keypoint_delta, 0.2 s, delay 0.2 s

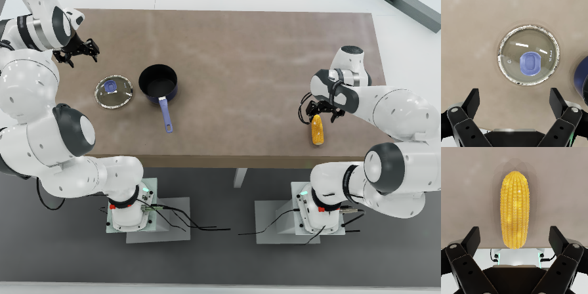R 428 1096 504, -2 95 -30, 100 1 -3, 87. L -523 949 682, -1 100 0, 96 0 28, 87. Camera 1171, 1 94 33, 100 -1 0

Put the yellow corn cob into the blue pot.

R500530492504500499495500499 L500500500504500501496500499
